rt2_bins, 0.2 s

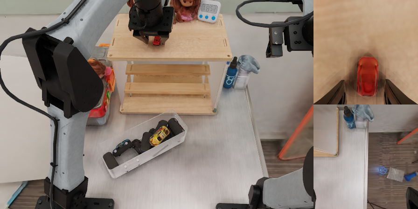R 271 -271 319, 47 0 -88, 1 -100 1, 98. L 380 36 267, 32 -7 -94, -11 -99 4, 42. Camera -158 1 661, 62 4 -78, 4 -100 -2

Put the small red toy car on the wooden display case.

0 128 128 128 128 128 128 0 119 132 139 127 121 129 144
